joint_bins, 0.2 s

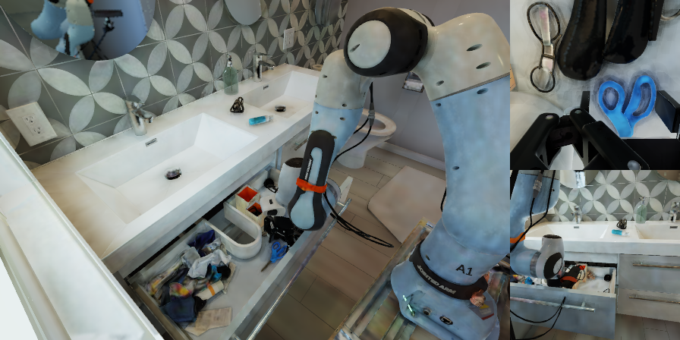R joints -7 41 13 -146 -10 185 -89, 380 108 -243, -3 15 -99, -97 -22 0, 61. Camera 55 500 520, 58 -50 -64, -65 -76 0

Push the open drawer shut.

124 108 137 120 134 117 141 190
